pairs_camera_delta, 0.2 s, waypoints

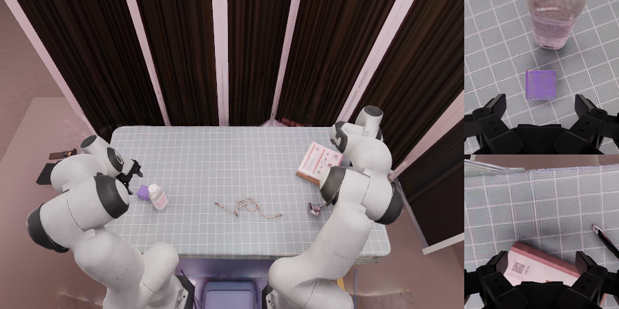R 572 12 1343, 8 55 83, -10 83 -55, 85. L -441 138 1270, 26 57 78, -33 81 -48, 85. Camera 1259, 0 -53 -85

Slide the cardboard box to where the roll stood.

R: position x=+13 y=-26 z=+13 rotation rx=+1.6 ry=-5.3 rz=+0.8 grip=+1 | L: position x=-1 y=-1 z=-2 rotation rx=-1.0 ry=-1.8 rz=+0.0 grip=+1
